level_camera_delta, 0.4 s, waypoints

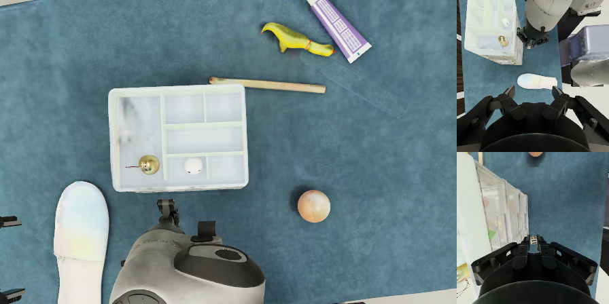R -96 862 -46, -1 97 26, 3 26 -97, 15. L -290 688 -82, 26 96 3, 9 0 -100, 85. Camera 998, 0 100 9, 100 0 0

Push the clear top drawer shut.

R529549470467497507485 L500500500500500500500
